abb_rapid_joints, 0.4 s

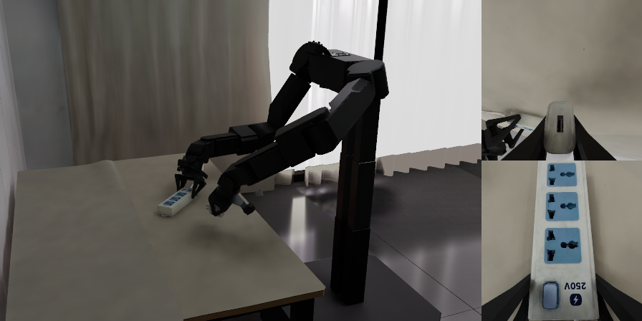R joints -33 5 18 -61 -16 32 54, 566 -55 22, 43 46 -77, 71 -70 -2, 57. L joints 74 -38 -109 67 -88 21 34, 524 189 58, 17 -47 -87, 72 66 -22, 23. Camera 982 1689 803, -32 -88 -34, -94 34 0
T_ROB_R: MoveAbsJ [-33.2,5.1,17.6,-61.2,-16.5,32.4,53.9], vmax, fine, tool0;
T_ROB_R: g_MoveTo 57.0;
T_ROB_L: MoveAbsJ [74.3,-38.2,-108.7,66.8,-88.3,20.7,34.2], vmax, fine, tool0;
T_ROB_L: g_MoveTo 22.8;

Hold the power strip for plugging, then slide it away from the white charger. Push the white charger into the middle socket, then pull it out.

T_ROB_R: MoveAbsJ [-33.4,7.9,19.4,-62.8,-20.0,41.4,54.6], vmax, fine, tool0;
T_ROB_R: g_MoveTo 16.2;
T_ROB_L: MoveAbsJ [71.6,-40.3,-98.5,75.2,-58.0,-13.3,40.2], vmax, fine, tool0;
T_ROB_L: g_MoveTo 0.5;
